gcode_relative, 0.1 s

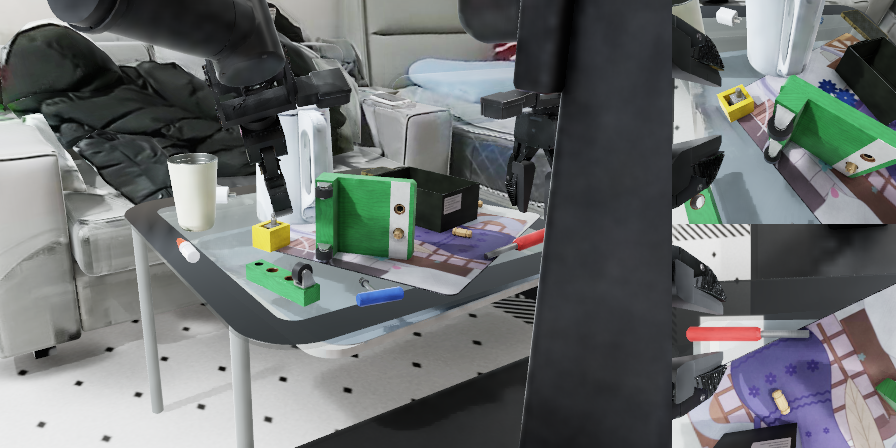R 136 -233 64, 0 0 -100, 100 0 0, 43. L 303 161 111, 43 -36 -83, -84 18 -51, 55. Camera -527 573 387, 80 -50 -33, -53 -85 0

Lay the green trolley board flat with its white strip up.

T1 G91 G1 X0.9 Y0.1 Z0.4 A0.0 B-0.2 C0.1 S44.7
T2 G91 G1 X-0.2 Y-1.5 Z-0.7 A-2.9 B0.8 C2.7 S55.6
